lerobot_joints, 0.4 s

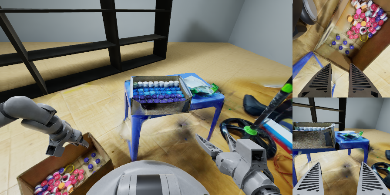R joints -128 4 9 -164 4 -18 5, 334 -275 535, 93 -4 -37, -2 -100 4, 118. L joints 43 75 18 -108 78 -66 -31, 424 374 327, 26 -4 -97, 18 98 0, 54. Base. Camera 42 22 970, 79 -3 -61, -2 -100 2
{"right_j1.pos": -127.7, "right_j2.pos": 3.6, "right_j3.pos": 9.0, "right_j4.pos": -163.7, "right_j5.pos": 4.0, "right_j6.pos": -17.7, "right_j7.pos": 4.7, "right_grip.pos": 99, "left_j1.pos": 43.3, "left_j2.pos": 74.8, "left_j3.pos": 18.5, "left_j4.pos": -108.4, "left_j5.pos": 77.9, "left_j6.pos": -65.6, "left_j7.pos": -31.4, "left_grip.pos": 45, "forward.pos": 0.0, "left.pos": 0.0, "turn_left.pos": 0.0}

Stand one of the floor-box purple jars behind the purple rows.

{"right_j1.pos": -127.7, "right_j2.pos": 3.6, "right_j3.pos": 9.0, "right_j4.pos": -163.7, "right_j5.pos": 4.0, "right_j6.pos": -17.7, "right_j7.pos": 4.7, "right_grip.pos": 99, "left_j1.pos": 43.3, "left_j2.pos": 74.8, "left_j3.pos": 18.4, "left_j4.pos": -108.4, "left_j5.pos": 77.9, "left_j6.pos": -65.6, "left_j7.pos": -31.4, "left_grip.pos": 46, "forward.pos": 20.2, "left.pos": -1.0, "turn_left.pos": 0.0}
